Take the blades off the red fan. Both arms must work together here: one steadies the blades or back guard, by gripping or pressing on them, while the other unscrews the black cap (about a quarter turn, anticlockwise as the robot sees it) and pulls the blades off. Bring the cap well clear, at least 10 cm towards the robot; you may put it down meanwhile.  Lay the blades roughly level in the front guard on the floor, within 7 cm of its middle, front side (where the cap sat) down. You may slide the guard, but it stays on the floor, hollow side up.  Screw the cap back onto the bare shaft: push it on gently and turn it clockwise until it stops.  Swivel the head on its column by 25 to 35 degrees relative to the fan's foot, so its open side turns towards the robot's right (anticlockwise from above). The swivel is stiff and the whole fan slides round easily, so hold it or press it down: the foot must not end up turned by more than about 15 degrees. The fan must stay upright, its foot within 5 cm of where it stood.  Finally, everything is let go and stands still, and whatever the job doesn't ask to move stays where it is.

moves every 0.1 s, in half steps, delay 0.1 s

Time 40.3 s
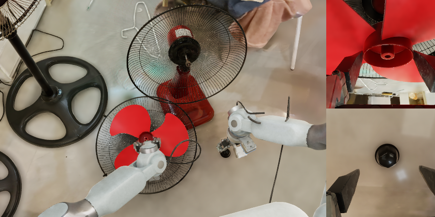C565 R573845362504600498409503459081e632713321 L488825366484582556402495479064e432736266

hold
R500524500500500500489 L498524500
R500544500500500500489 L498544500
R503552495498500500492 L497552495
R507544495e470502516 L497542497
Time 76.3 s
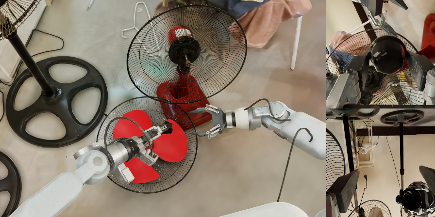C565 R526779366403525506494501400082e649718303 L505754354565546560450586488046e402690247

R530538523495522493500 L519480508506484510490
R529540518495520493506 L525476507507486508490
R533546529496526491505 L516480520508478512490
R528542520498520491500 L520480510507484508490
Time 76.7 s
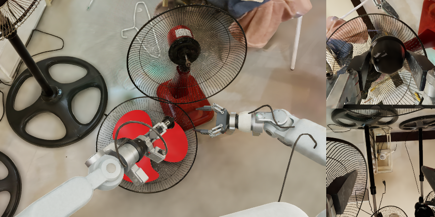C565 R532786372407530521478499402087e651718300 L507751357552549570445582484046e402691249

R527542518497520493505 L524478511507486508490
R533546529496526491505 L515480524508480512490
R528540520495522493500 L521480517506486510490e518520541
R526538524495522493506e501514484 L520480521506484510490e523524546
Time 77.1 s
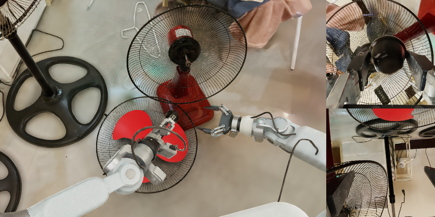C565 R538795378413536535462499407092e652719297 L511748360539549578441579481046e405693258

R530546533496528491505 L516482532506476511490
R523536525497520493500 L524482522505486507490
R511534527497520495500 L520480531507486508490e537526555
R512542550499530496500 L510480547507476514490e552534571
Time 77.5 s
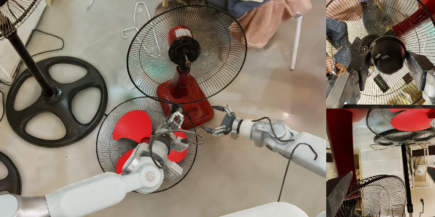C565 R543803384422541548448500415097e652722295 L514744365525548584438575476046e412697269

R507534534498522498500 L519482535507482508490
R496532538498520498505 L516484538505486507490
R491530559500526498505 L509486551504482511490e558556543
R482528553500524500500 L516482550507482508490e561558542
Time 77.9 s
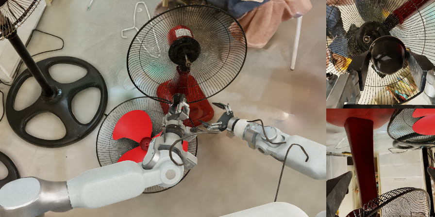C565 R543810393433543560433501425099e647727296 L517741373509545589436571470046e421703280

R478524553502522502500 L512490548505484505490
R474522562502522502500 L509490551503484507490
R469518561502522502500 L509484553504484509490e558526537
R482508545502514500500 L506486538505490505490e541534517
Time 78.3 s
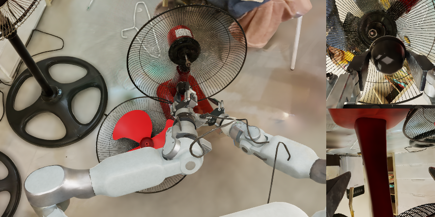C565 R538816404443542571423500437101e637735299 L520738383497542590436568466046e433711289

R488508536502512500500 L504498528502492502490
R492510537502512500500 L503498525501492504490
R483506533502510502500 L507490526503492505490e537534508
R489504530502510502500 L503490523503494505490e535546497
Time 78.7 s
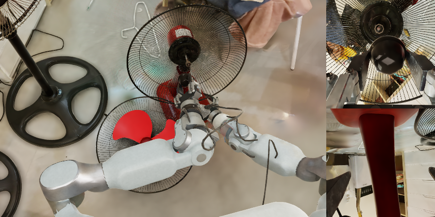C565 R534818411449540576417500444101e629740301 L522735389489539591435567463046e441716292

R495502525502508500500 L503504515500494500490
R494502519502506500500 L501500513
R496500520502506500500 L503498513500496502490e524532493
R494502517502506500500 L501496513e529544488
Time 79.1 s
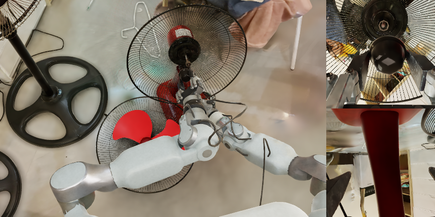C565 R532819415452540578415500448101e624742302 L522735392486539591435566462046e445721292

R494500517 L504502509500496500490
R494500517502504502500 L500500510
R499498514 L505500507e517520496
R501498506 Le512520492
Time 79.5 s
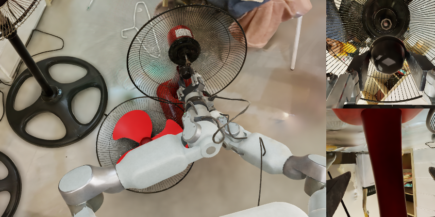C565 R531820417454539580413500450101e621743303 L522734394483538591436565460046e449726291

R503498505 L504502499
R501496504
R501496504 L504496501
R501496504 L502496500
R502498502
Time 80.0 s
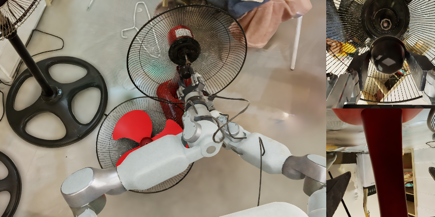C565 R531819418454539580413500451101e620743303 L523735394483539591436566460046e450728290

hold
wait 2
R490508520
R477518540
R481510533
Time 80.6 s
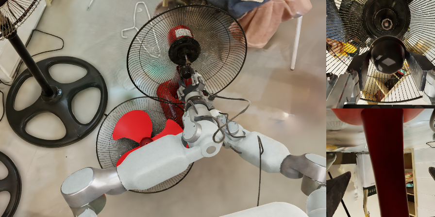C565 R529821421454538580413499450101e617744304 L523735394484539591436566460046e450728290

R489512530500502498495
R489516530500502498495
R481514531
R491508521
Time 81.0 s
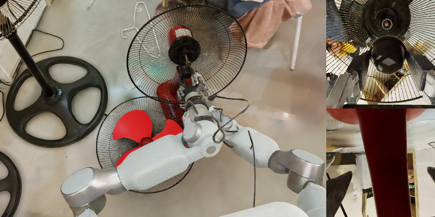C565 R525823426454538580413500450097e608745307 L523735394484539591436566460046e450728290

R498508518
R495508515
R489506514
R493506515
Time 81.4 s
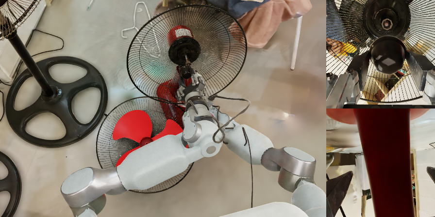C565 R524824429455538580413500451097e603745309 L523735394484539591436566460046e450728290

R495506515
R495506513
R495506513
R496504509
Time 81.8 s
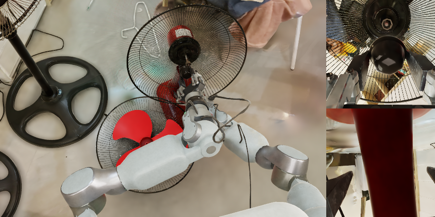C565 R523826432455538580413500451097e598745310 L523735394484539591436566460046e450728290

R499502504500500500460
R500500500500500500460
R500500500498500500460
R500500500498500500460
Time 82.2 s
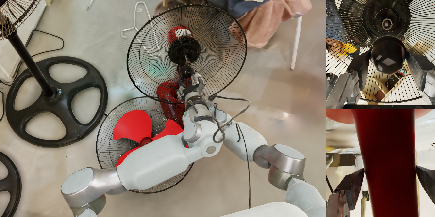C565 R522826433455538580413500451068e596745311 L523735394484539591436566460046e450728290

R500500500500500500460
R500500500500500500460
R500500500500500500460
hold
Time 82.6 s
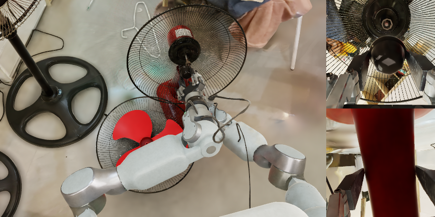C565 R522826433455539580413500451068e596744311 L523735394484539591436566460046e452729290

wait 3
L509518514
L519536527
L520548533e545538491
L514548532e546542487
L506536520
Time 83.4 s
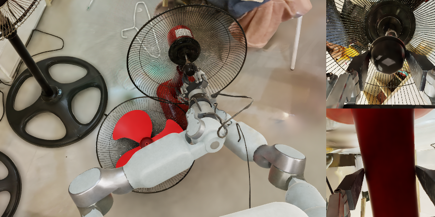C565 R522826433455539580413500451068e596744311 L527739399484538591435566462046e455731290

L495524522
L496514526
L495514522e517512496
L496510518e517514496
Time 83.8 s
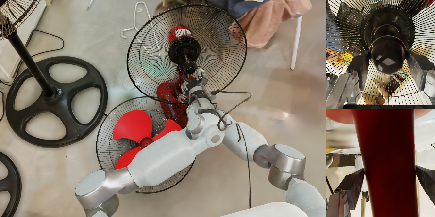C565 R522826433455539580413500451068e596744311 L527743404484538591436566461046e459734289

L497514514
L496512509
L498510508
L500508510
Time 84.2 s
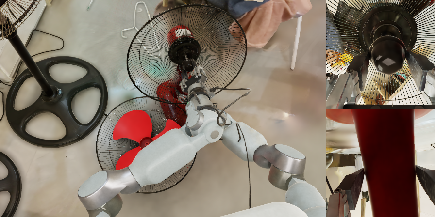C565 R522826433455539580413500451068e596744311 L526744407484538591436566461046e461736289

L498508508
L498506510
L499506514
L499504512
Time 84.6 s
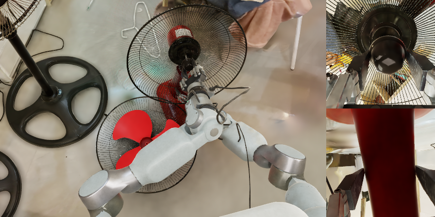C565 R522826433455539580413500451068e596744311 L526745409484538591436566461046e461736289

L499504506
L498506502
L498506502
L498506502
L498506502
L498506502
L498506502
L498506502
L498506502
L498506502
L498506502
L498506502
L498506502
L498506502496508528490
L498506502493518554490
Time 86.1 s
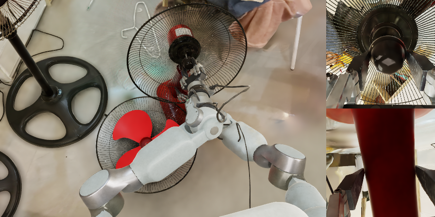C565 R523826433455539580413500451068e596744311 L526745409483538591431561462046e461733291

L498504502491526572490
L498504502489530578490
L498504502489530581490
L498504502489530581490
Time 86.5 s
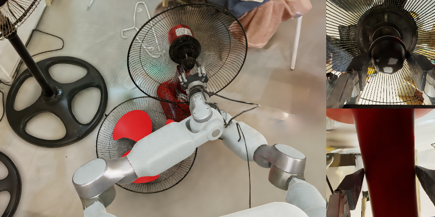C565 R523826433455539580413500451068e596744311 L528746409482535592404513477046e457723296

L495504503493522562490
L492502507495516544490
L492504507494512538490
L492504507494512536490
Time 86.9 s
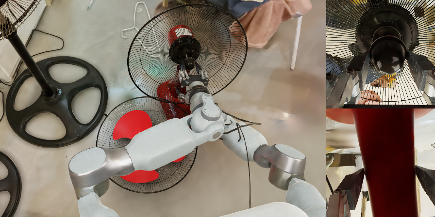C565 R523826433455539580413500451068e596744311 L529747409483533593403479490046e455715301

L492504507496512536490
L492504507496514536490
L492504507496512536490
L492504507494512538490
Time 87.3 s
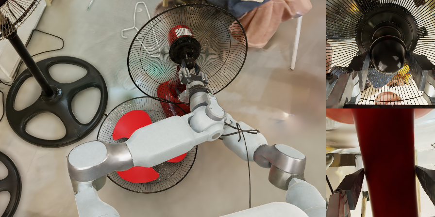C565 R523826433455539580413500451068e596744311 L529748409484532593411455500046e455708304

L492504507493518554490
L493502505491526570490
L493502505491526570490
L493502505493522562490e527402526
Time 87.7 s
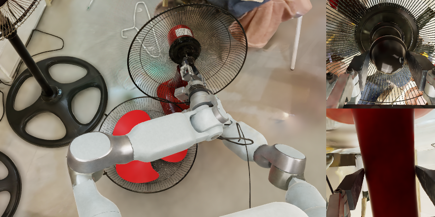C565 R523826433455539580413500451068e596744311 L529750409486531594442420517046e457696307

L493502505497512534490e522430519
L493500505499502512490
L493502503
L493502503
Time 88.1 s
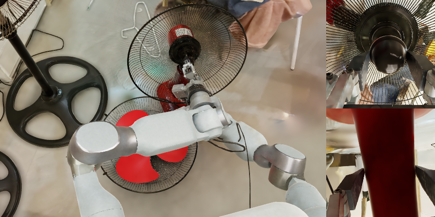C565 R523826433455539580413500451068e596744311 L529750409486530594455413521046e459687310

L493502503
L493502503
L493502503
L493502503
L493502503
L493502503
L493502503
L493502503
L493502503
L493502503500500500514
L493502503500500500513
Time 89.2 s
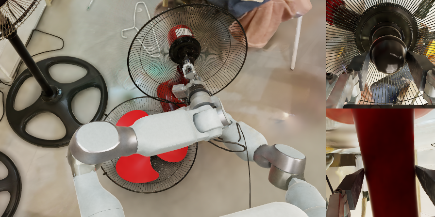C565 R523826433455539580413500451068e596744311 L529750409486530594455413521047e459687310

L493502503500498500512
hold
hold
hold
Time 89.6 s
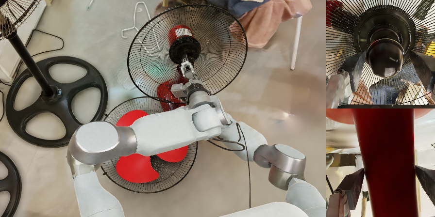C565 R523826433455539580413500451068e596744311 L528750410486530594455413521059e459688310

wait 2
L502500500505484458500
L500500500512468417500
L494506499513462401500
L494508499511462400500
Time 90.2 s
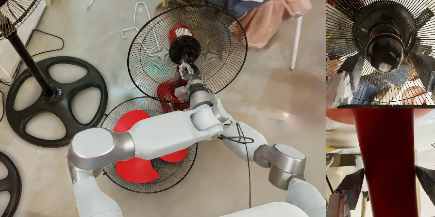C565 R523826433455539580413500451068e596744311 L529749410484530594424435508059e457696308

L496506499504478442460
L496504499500492482460
L498498500500498498460
L496498501500498500460
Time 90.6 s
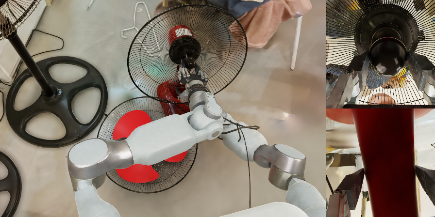C565 R523826433455539580413500451068e596744311 L529748410483533593406465495046e455707304

L496498501500500500460
L498498502502500500460
L498498502496514538490
L498498500490528574490
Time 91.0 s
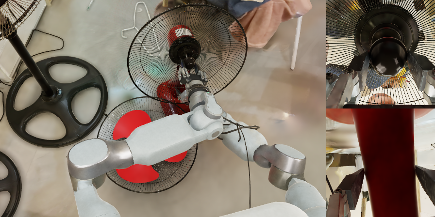C565 R523826433455539580413500451068e596744311 L529749410483533593408461497046e455705305

L498498502490532586490
L498498502490532584490
L498498502490528574490
L498498502492526566490
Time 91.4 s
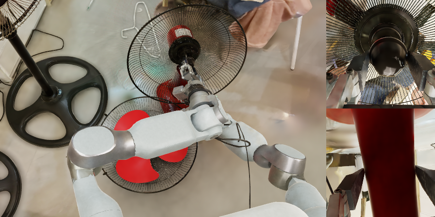C565 R522826433455539580413500451068e596744311 L529750409485531594445418518047e458692309

L500498502496514538490e530430515
L498498502499504512490e521458509
hold
hold
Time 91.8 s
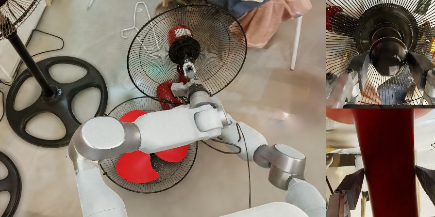C565 R522826433455539580413500451068e596744311 L528751409487530594466409524047e462681311

hold
hold
L498498500500500502514
L498498500500500502513
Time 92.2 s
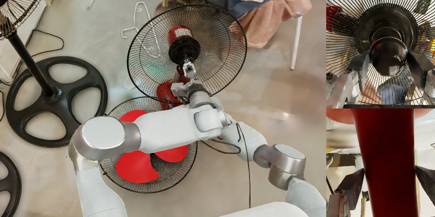C565 R522826433455539580413500451068e596744311 L528751409487530594466409524047e462681311

L498498500500500500511
L500502500
hold
hold
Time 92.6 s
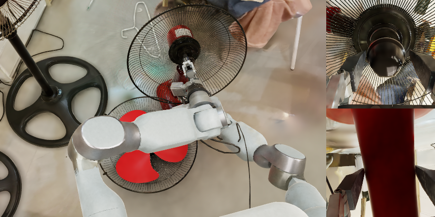C565 R522826433455539580413500451068e596744311 L528750409486530594467409524058e461683311

hold
L502502498505484458500
L502502498512468417500
L498508498511462400500
L498508498511462400500
L498504500512460398500
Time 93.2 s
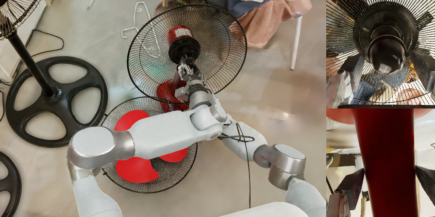C565 R522826433455539580413500451068e596744311 L529748410483531594415448502058e457698307

L498506498512460398500
L497506497511462400500
L497506497511462400500
L498506498507478440460e506564471
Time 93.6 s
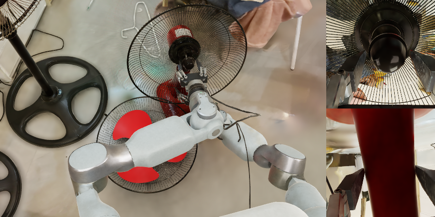C565 R522826433455539580413500451068e596744311 L528746411482534592403509477058e455712302

L500506498500494482460e505530485
L502502498498500498460
L500502498498500500460
L500502498500500500460
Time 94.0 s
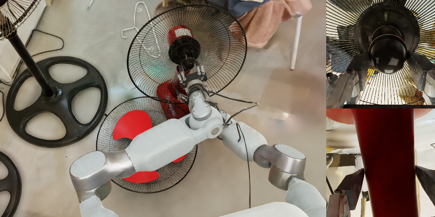C565 R522826433455539580413500451068e596744311 L527746411482536592408526472046e456719299

L500502500500500500460
L500502500493516543490
L500502500488532585490
L498500500488538602490
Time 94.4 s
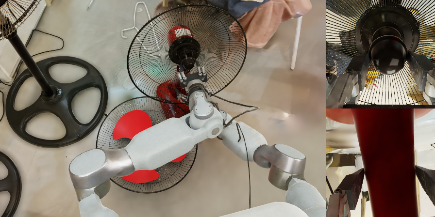C565 R522826433455539580413500451068e596744311 L528747411482536592402506479047e456715300

L498498502489538600490
L498496502489534590490
L499492504491530580490e509436522
L501492504496518546490e506466511
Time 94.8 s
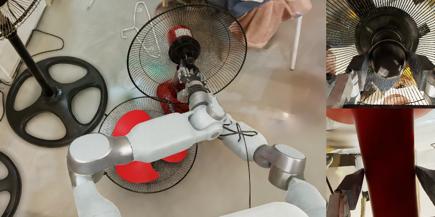C565 R522826433455539580413500451068e596744311 L528750410483532593423437508047e456700306

L502494502501506515490
L502494502
L502494502
L502494502
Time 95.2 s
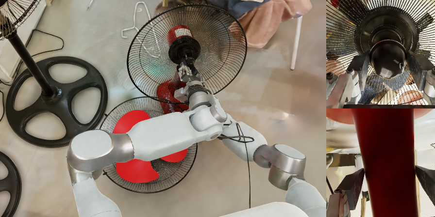C565 R522826433455539580413500451068e596744311 L528750410484531594427432510046e457695308

L502494502
L502494502
L502494502
L502496502
L502496502
L502496502
L502496502
L502496502
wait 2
L500498500496512528490
L500498500492522558490
L498498500495516542490
L498500500499504514490e509472506
Le505486503
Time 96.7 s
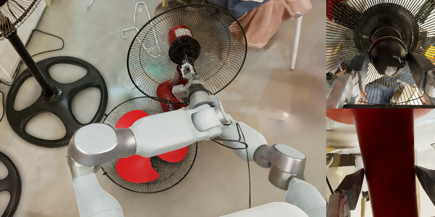C565 R522826433455539580413500451068e596744311 L529750410486531594448417519047e458689309

L496502499
L496502499
L496502499
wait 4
L498502500500500500514
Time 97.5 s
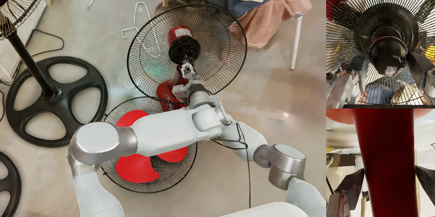C565 R522826433455539580413500451068e596744311 L529750410485530594448417519047e459688310

L498500500500500500513
L498500500500500500511
L500506498
L501508496
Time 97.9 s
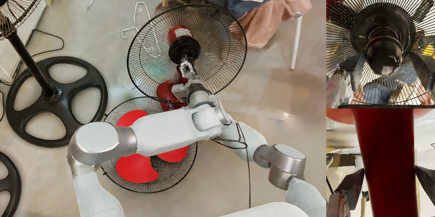C565 R522826433455539580413500451068e596744311 L528749410485529594449416518058e459688310

L501508496
L500506498
L502494470
L504482444498500498500
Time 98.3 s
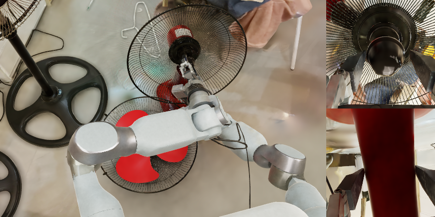C565 R522826433455539580413500451068e596744311 L528750408485530594448416518058e458687310

L511474429e480470496
L512480452e496460501
L482480468501504486500
L451484469498502473500
